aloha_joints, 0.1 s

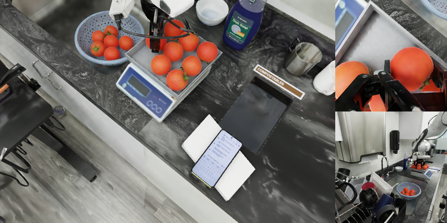R joints -20 36 -22 -102 18 134 3, 509 -414 111, -1 1 -100, 81 58 0, 58. Camera 135 -717 672, 35 22 -91, 63 -78 6
[-0.342, 0.636, -0.381, -1.777, 0.316, 2.342, 0.047, 0.66]

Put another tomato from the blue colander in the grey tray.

[-0.344, 0.649, -0.382, -1.751, 0.314, 2.334, 0.054, 0.21]
